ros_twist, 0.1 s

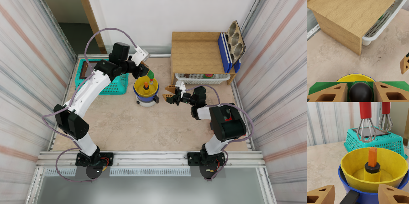R 325 -88 178, 34 94 -2, 94 -34 -4, 39. L 395 17 300, 46 -67 -58, -81 -58 2, 22. Camera -168 -28 960, 48 1 -88, 0 -100 -1

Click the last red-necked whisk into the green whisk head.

right_twist: {linear: {x: 0.056, y: -0.010, z: -0.032}, angular: {x: 0.03, y: -0.01, z: -0.08}}
right_gripper: {position: 0.039}
left_twist: {linear: {x: 0.006, y: 0.003, z: -0.114}, angular: {x: 0.03, y: 0.03, z: 0.01}}
left_gripper: {position: 0.000}
